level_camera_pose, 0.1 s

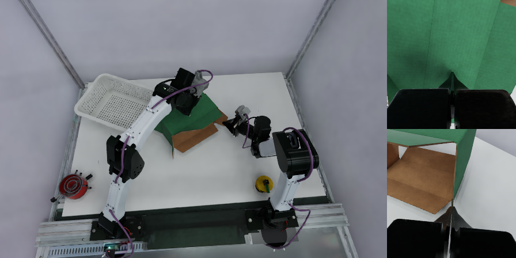R 148 890 521, -77 13 62, 63 0 78, 3. L -15 795 523, 38 83 42, 74 0 -67, 0. Camera 959, 0 88 48, 100 0 0
R537723380423513562563500578003 L496699381538583542574500433000

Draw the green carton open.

R537723380423513562563500578015 L494702380537585539573499432000
